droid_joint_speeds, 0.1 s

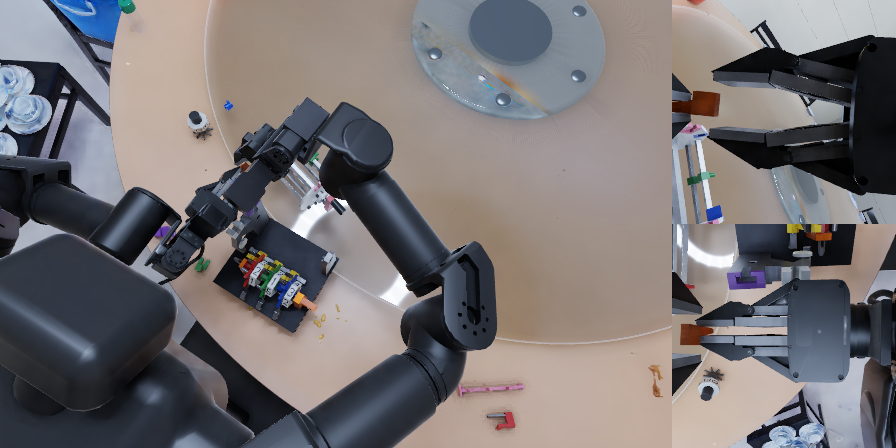R joints -73 -26 73 -99 4 -20 71, 369 95 303, -13 53 -84, 8 85 52, 31. L joints -23 52 -67 -148 47 43 87, 353 119 259, 98 6 -21, -5 -88 -48, 9. Camera 162 -221 1010, 26 16 -95, 52 -85 0

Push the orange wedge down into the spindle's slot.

[0.03, 0.02, 0.02, 0.01, 0.05, 0.01, -0.03, 0.71, 0.00, 0.00, 0.00, 0.00, 0.00, 0.00, 0.00, 1.00]
